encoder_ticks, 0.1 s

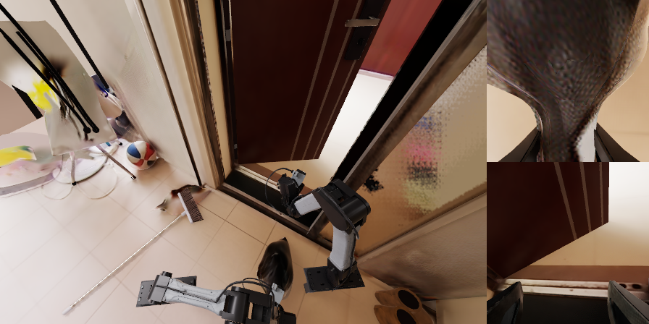R joints 24 112 40 43 43 34, 434 -243 441, 87 -34 -36, -43 -87 -21, 68. L joints -106 169 93 -12 -19 -71, -52 -85 99, 30 -11 -95, -54 -84 -7, 36. Camera -91 27 1242, 63 -3 -78, -7 -100 -1
2320,3323,2504,2539,2534,2431,68,844,3974,3103,1912,1837,1238,36

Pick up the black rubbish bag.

2320,3323,2504,2539,2534,2431,69,835,4064,3210,1838,1749,1166,0
